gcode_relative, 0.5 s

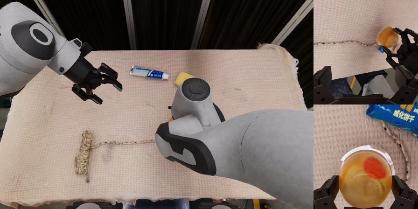R 375 -89 86, 4 3 -100, -99 10 -3, 70. L 416 151 252, -28 -58 -77, 31 -81 50, 85. Camera 157 -12 828, 37 1 -93, 1 -100 -1

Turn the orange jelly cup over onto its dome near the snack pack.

T1 G91 G1 X41.3 Y53.6 Z77.2 A1.6 B-17.2 C38.9 S30.0
T2 G91 G1 X53.2 Y-59.5 Z-22.0 A-7.2 B42.9 C12.2 S84.9
